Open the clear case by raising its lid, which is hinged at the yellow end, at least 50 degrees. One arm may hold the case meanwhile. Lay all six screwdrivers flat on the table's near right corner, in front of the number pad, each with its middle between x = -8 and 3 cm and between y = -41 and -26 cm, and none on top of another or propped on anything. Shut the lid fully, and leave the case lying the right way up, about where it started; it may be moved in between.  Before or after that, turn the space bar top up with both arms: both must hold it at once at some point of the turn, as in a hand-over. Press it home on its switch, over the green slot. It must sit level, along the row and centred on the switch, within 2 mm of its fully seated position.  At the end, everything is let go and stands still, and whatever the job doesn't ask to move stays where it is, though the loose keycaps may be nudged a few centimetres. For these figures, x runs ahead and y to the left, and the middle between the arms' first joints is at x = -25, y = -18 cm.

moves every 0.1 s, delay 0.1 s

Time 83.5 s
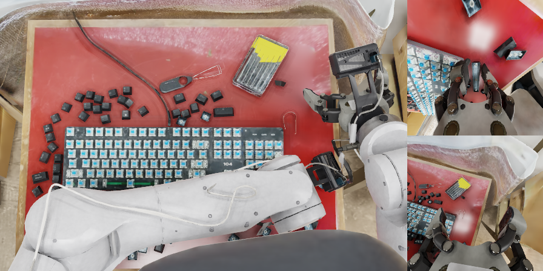C577 R555709325482558579597497525121e580702206 L533750272506600508539505408024e453670254

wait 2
L500500500500500500494
L500500500500500500494
L500500500500500500488
L500500500500500500489
L500500500500500500491
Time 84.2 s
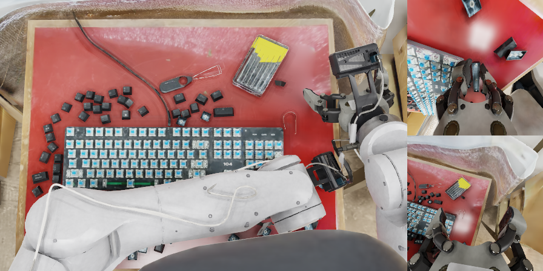C577 R555709325482558579597497525121e580702206 L533750272506600508539505408017e453670254

L500500500500500500494
L500500500500500500494
L500500500500500500504
hold
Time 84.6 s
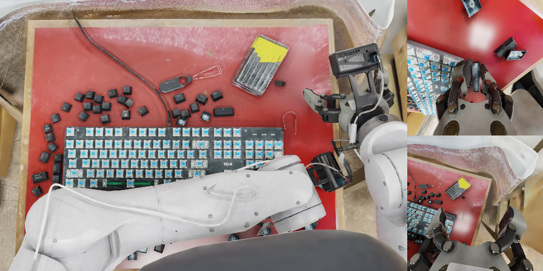C577 R555709325482558579597497525121e580702206 L533750272506600508539505408017e453670254

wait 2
R500500500500500500460 L499488500501500498500
R500500500500500500460 L497477500502500496500
R500500500500500500460 L494469502501499494500
R500500500500500500460 L492468504500498492500e471486510
